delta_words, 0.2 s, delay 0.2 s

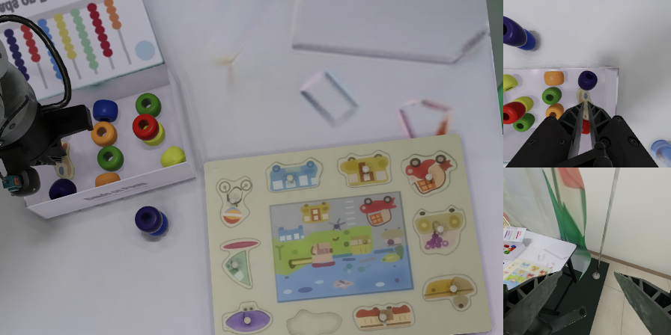R 409 531 185, -29 58 76, 94 0 35, 78. L -334 819 261, 0 100 0, -97 0 -24, 6. Camera 858, -12 95 28, 99 12 0

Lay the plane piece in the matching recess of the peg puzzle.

L left 2 up 53 tipaway 0 close 6
